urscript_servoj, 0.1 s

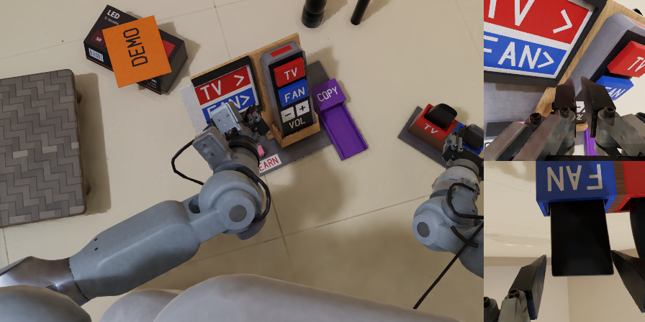R joints -17 39 -75 88 -91 -34 -57, 514 -377 150, 79 -35 -50, 39 92 -2, 61. L joints 62 -63 17 -110 -72 -15 -61, 453 93 219, 76 2 -65, 47 -70 53, 8. Camera 101 41 1190, 24 5 -97, 20 -98 0
servoj([-0.2904, 0.6855, -1.3156, 1.5304, -1.5904, -0.5929, -0.9958]) # right
rq_move(103) # right
servoj([1.0837, -1.1082, 0.2903, -1.9181, -1.2651, -0.2663, -1.0655]) # left
rq_move(234) # left

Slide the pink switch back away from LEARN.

servoj([-0.3762, 0.6474, -1.2176, 1.6103, -1.6788, -0.5574, -1.0506]) # right
rq_move(88) # right
servoj([0.9655, -1.1983, 0.2734, -1.7991, -1.4420, -0.0716, -1.2568]) # left
rq_move(191) # left
